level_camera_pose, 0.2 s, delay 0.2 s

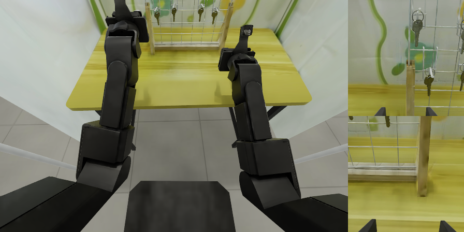R 203 338 471, 0 26 97, 100 0 -1, 48. L -125 215 479, 0 0 100, 100 -1 0, 29. Base. Camera 465, -1 87 50, 100 1 0
R551584368500526597600500499048 L469554370500500600600499500029 B500500500

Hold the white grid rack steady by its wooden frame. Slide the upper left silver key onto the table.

R551585368500526597600500500047 B519500497
